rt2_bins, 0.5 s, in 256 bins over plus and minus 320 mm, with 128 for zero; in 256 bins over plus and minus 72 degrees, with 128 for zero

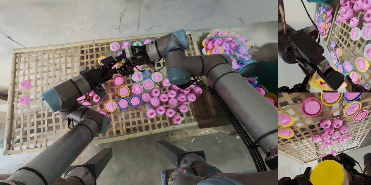R 537 59 239, -2 87 -50, -96 13 25, 69. L 541 44 244, 58 -74 -35, -22 28 -94, 69. Camera 262 -2 800, 24 -6 -97, -10 -99 4

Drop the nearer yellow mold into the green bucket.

0 128 98 127 123 129 117 170 124 143 127 142 129 134 4
